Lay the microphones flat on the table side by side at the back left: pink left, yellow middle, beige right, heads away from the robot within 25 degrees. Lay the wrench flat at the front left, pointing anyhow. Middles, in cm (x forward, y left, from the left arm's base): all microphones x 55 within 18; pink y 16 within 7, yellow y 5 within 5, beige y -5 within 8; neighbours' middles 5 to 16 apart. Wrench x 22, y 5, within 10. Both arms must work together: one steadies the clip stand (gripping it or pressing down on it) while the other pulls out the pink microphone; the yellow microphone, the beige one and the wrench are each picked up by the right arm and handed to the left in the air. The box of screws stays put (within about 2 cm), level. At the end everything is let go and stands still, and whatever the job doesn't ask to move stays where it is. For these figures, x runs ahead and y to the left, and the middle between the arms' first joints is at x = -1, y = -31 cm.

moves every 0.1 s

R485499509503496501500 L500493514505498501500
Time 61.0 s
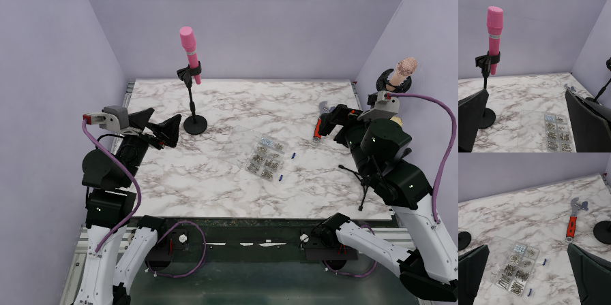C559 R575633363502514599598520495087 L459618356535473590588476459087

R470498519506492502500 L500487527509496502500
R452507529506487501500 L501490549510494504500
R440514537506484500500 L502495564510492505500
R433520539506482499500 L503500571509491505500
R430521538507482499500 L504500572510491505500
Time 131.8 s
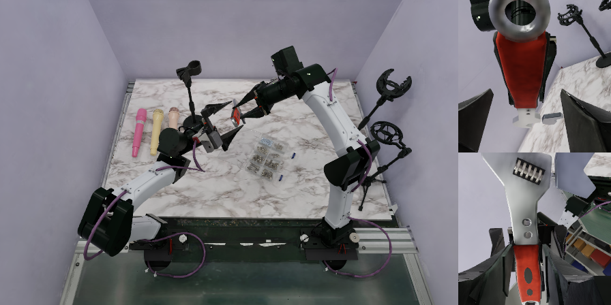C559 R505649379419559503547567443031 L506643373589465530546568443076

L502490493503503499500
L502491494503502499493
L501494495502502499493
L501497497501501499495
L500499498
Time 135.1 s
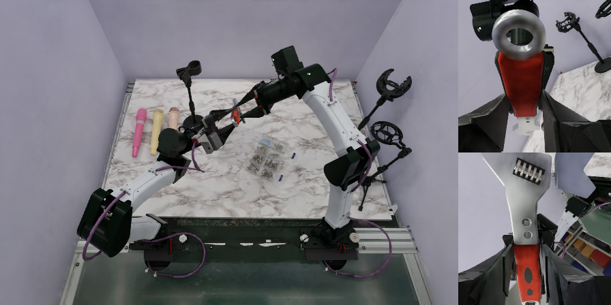C559 R505649379419559503547568443031 L507640371589464526545569443034

hold
hold
hold
hold
hold
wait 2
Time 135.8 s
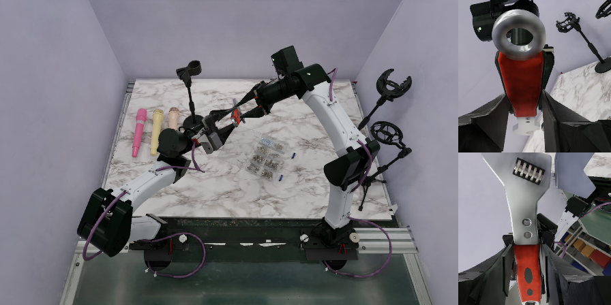C559 R505649379419559503547568443031 L507640371589463526545569443034

R501501495499498500530
R502502492498496500530
R514498496499496501528
R527497503501496501500 L499494499
R542492513504498502500 L499497500500499500490
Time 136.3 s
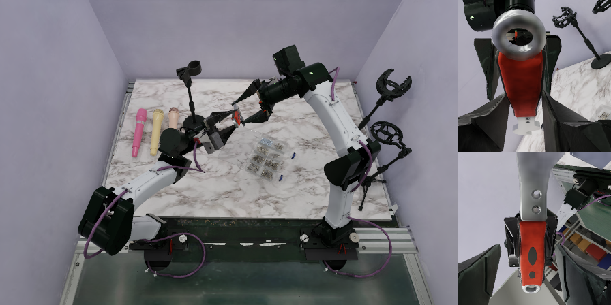C559 R506647377417556499548569446060 L508644372590466527544568441034

R554491522506501503500 L500504503496499502490
R557495520505502502500 L494517506490496507490
R554498511504502501500 L488527508484493510490
R543501504503501501500 L477534507480489514490
R535502500502501500500 L468536506478486516490
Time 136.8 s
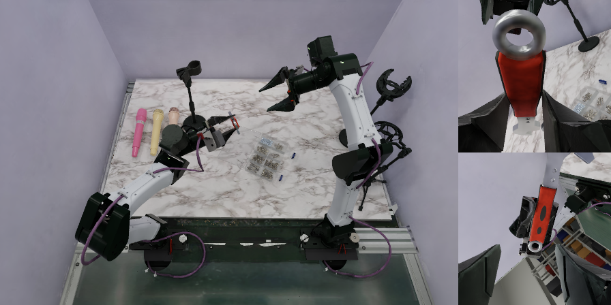C559 R525641384414551507541577450060 L507652374592479534539563433034

R522502497 L461540504476483518490
R514503494 L459546504474482519490
R508503493 L457550502472482521490
R506503494 L455548500472482522490
R505503494 L452540497472482522490
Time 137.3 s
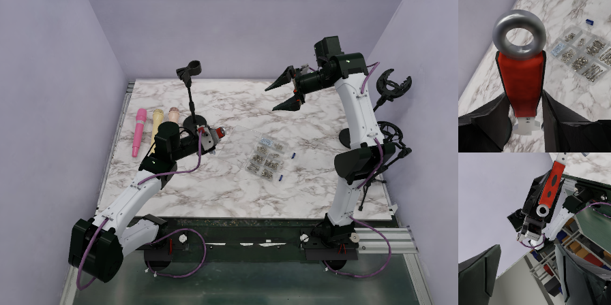C559 R530641385413549508540578452060 L492671375584516553540548422034

R505503494 L450531494474482522490
R505502495 L449527491475483522490
R504502497 L448527488474484523490
R504502500 L447529487472484523490
R503503502 L447533486470484524490
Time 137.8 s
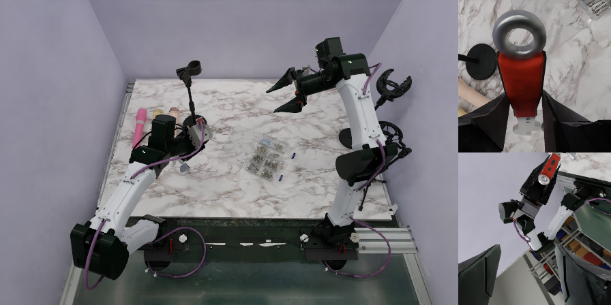C559 R531640383414550507541577452060 L471687373558559556548531418034

R502503503 L446533485470485524490
R500503502 L446532483469485524490
R500503502 L445529483469486524490
R500503502 L445527483469486524490
R500502502 L445527484470486523490
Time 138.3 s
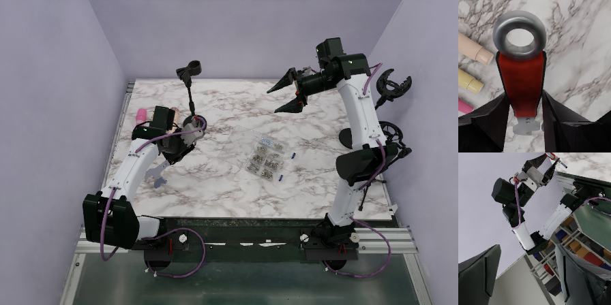C559 R531641383414550508541577451060 L454700370529588538555517418034

R500501502 L445527483470486523490
L447530485471487521490
L450532488472487520490
L460534489476490515490
L469534490480492512490
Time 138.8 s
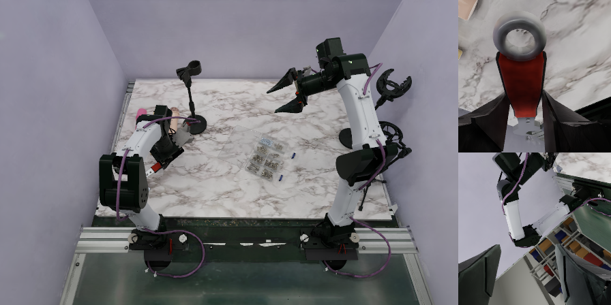C559 R531641383414551508541577451060 L435717369501600506566503425034

L481529489487495507490
L489526490492497505490
L494523487494498503490
L496523482493498502490
L496520480491498502490
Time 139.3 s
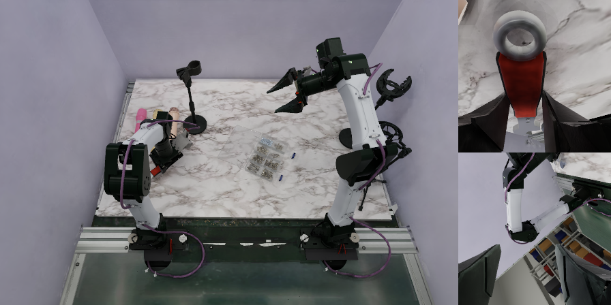C559 R531641383414551508541577451060 L432727369498600502567503426034

L496517479490498502490
L496510481491498502490
L496505481492498502490
L497502481492498502490
L497500481492498502490
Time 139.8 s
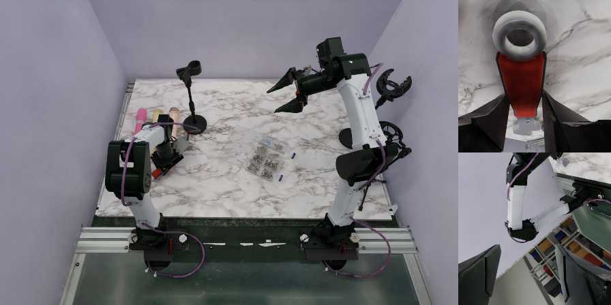C559 R531641383414551508541577451060 L432731369497600501567503426034

L497500480491498502521
L497500480491498502521
L497500481492498501520
L499500483493499500500
L501501487494499499500
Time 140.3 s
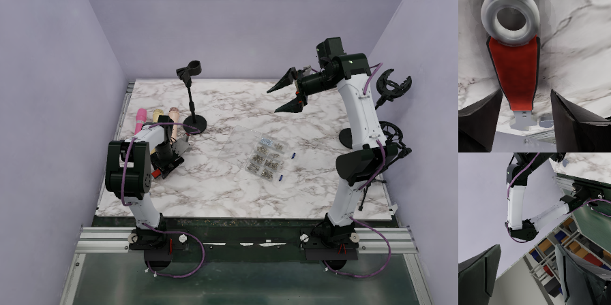C559 R531641383414551508541577451060 L431730367495600498567502426054

L501501491496499499500
L501501496
L500500495498500499500
L500500491496500500500
L500490489495500500500
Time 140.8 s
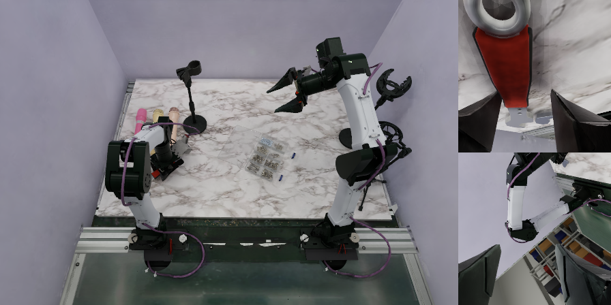C559 R531641384414551508541577451060 L431730364495600494568499427054

L501480488495500500500
L501467493497500499500
L501455503501500499500
L502451514506501499500
L502453518510501499500
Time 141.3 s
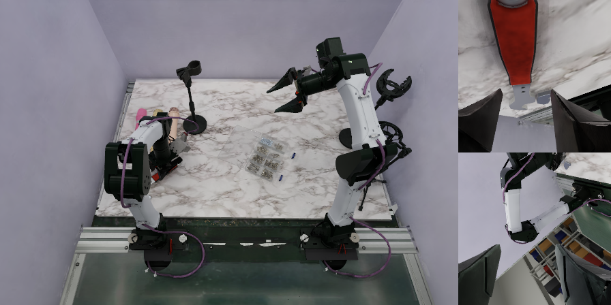C559 R531641384414551508541577451060 L431721362495599489568495427054

L502467513508501499500
L502478508505501499500
L502486507504501499500
L502488509505501499500
L502489511506501499500
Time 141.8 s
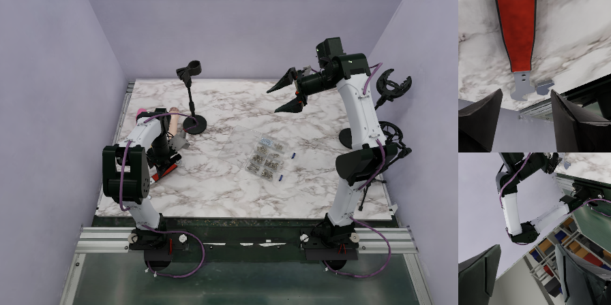C559 R531641384414551508541577451060 L431717362495599489568495427054

L502489512507501499500
L502490511506501499500
L502492508505501499500
L502495505503501499500
L501499502
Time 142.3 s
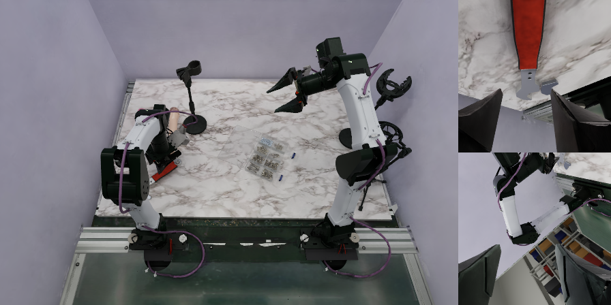C559 R531641384414551508541577451060 L431714365495600494568499427054

hold
L501501501
L501501501
hold
hold
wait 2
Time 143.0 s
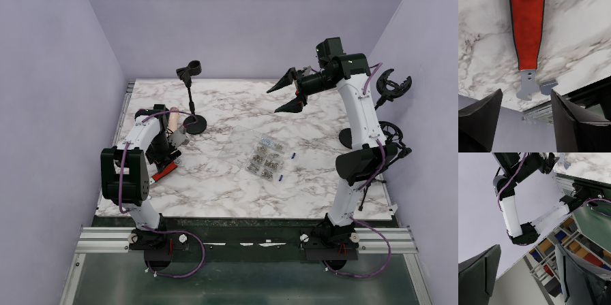C559 R531641384414551508541577451060 L431714365495600494568499427054

hold
hold
hold
hold
hold
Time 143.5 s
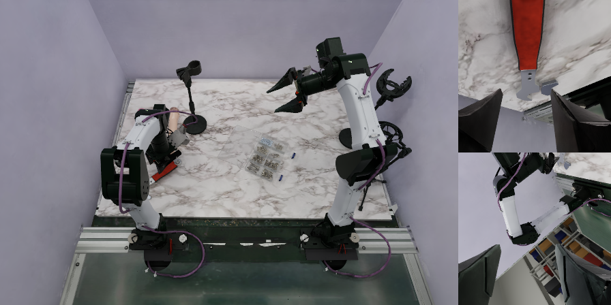C559 R531641384414551508541577451060 L431714365495600494568499426054

hold
hold
hold
hold
hold
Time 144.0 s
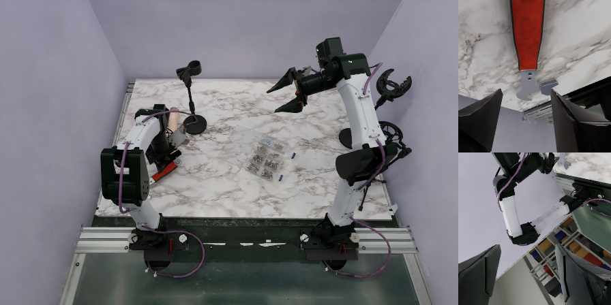C559 R531641384414551508541577451060 L431714365495600494568499426054

done
